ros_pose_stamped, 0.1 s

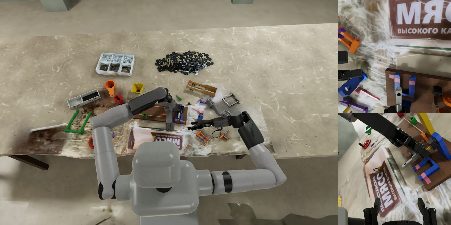R 358 -169 89, 10 88 -46, 66 -40 -63, 70. L 462 -104 86, 19 -36 -91, 16 93 -33, 32. Camera -122 -22 1145, 48 -1 -88, -5 -100 -1
right_pose: {position: {x: 0.3584, y: -0.1693, z: 0.0895}, orientation: {x: -0.807, y: -0.281, z: -0.226, w: 0.468}}
right_gripper: {position: 0.0704}
left_pose: {position: {x: 0.4618, y: -0.1040, z: 0.0859}, orientation: {x: 0.065, y: 0.976, z: -0.177, w: 0.109}}
left_gripper: {position: 0.0316}

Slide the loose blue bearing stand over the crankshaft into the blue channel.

right_pose: {position: {x: 0.3584, y: -0.1693, z: 0.0893}, orientation: {x: -0.807, y: -0.281, z: -0.226, w: 0.468}}
left_pose: {position: {x: 0.4644, y: -0.1050, z: 0.0850}, orientation: {x: 0.066, y: 0.976, z: -0.176, w: 0.110}}
left_gripper: {position: 0.0000}
